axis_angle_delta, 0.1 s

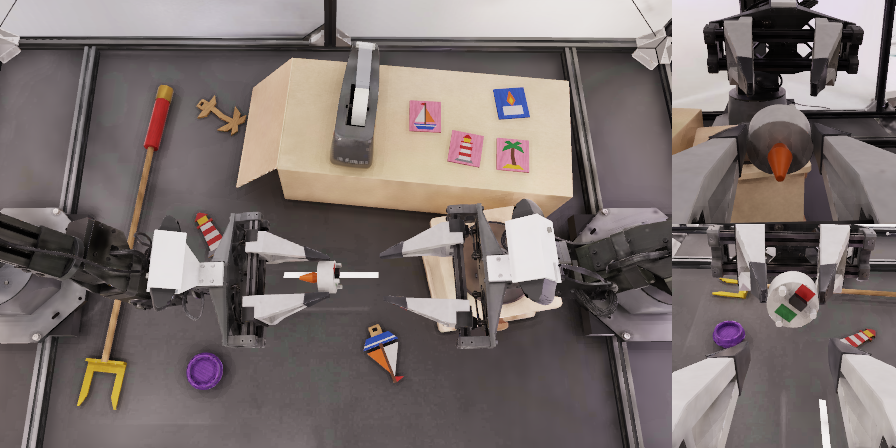R -47 -73 236, -1 98 -20, 100 1 2, 43. L -44 17 229, 0 -99 16, -100 0 0, 35. Camera -161 4 795, 30 -1 -95, 0 -100 1

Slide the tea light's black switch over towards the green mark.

right position: 0.0 0.5 0.4; rotation: 0.08 -0.98 0.17 7.1; gripper: 4.2
left position: 0.0 0.0 -0.3; rotation: -0.15 -0.94 0.29 0.5; gripper: 2.0
